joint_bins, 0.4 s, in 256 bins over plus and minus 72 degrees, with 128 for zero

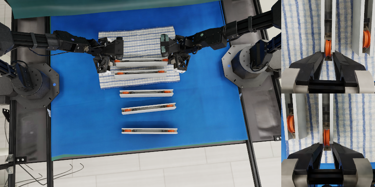R joints -9 -2 48 7 20 -12, 52 -130 44, 3 40 -91, 100 -8 0, 13. L joints 15 1 44 -20 23 38, 70 117 44, -2 -40 -92, -100 9 -1, 13. Camera -284 25 959, 21 -1 -98, -10 -100 -1

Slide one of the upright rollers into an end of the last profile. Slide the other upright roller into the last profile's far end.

128 128 128 130 128 125 113 128 128 128 128 128 127 110
